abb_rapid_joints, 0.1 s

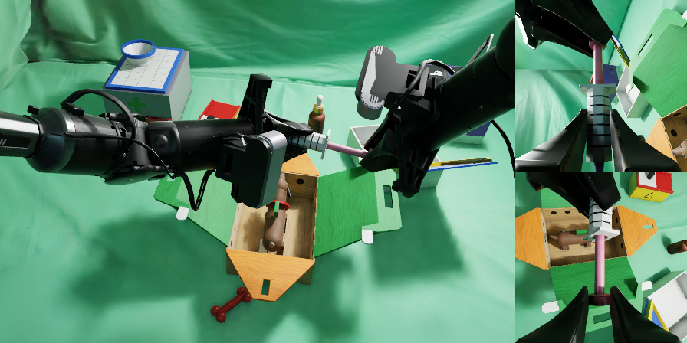R joints 22 82 -68 22 54 -69, 297 -99 216, 31 44 -84, 95 -21 24, 18. L joints -31 88 -44 52 -35 43, 314 -4 213, 49 -84 -23, -27 10 -96, 20. Camera -130 16 575, 72 5 -69, 10 -99 4
T_ROB_R: MoveAbsJ [22.0,81.7,-67.6,22.3,54.1,-68.7], vmax, fine, tool0;
T_ROB_R: g_MoveTo 18.1;
T_ROB_L: MoveAbsJ [-31.0,87.6,-44.5,52.2,-34.5,43.0], vmax, fine, tool0;
T_ROB_L: g_MoveTo 19.7;

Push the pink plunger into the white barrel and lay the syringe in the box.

T_ROB_R: MoveAbsJ [21.4,81.3,-67.4,21.8,54.6,-68.9], vmax, fine, tool0;
T_ROB_R: g_MoveTo 0.0;
T_ROB_L: MoveAbsJ [-31.0,87.6,-44.3,51.7,-34.5,43.2], vmax, fine, tool0;
T_ROB_L: g_MoveTo 0.0;
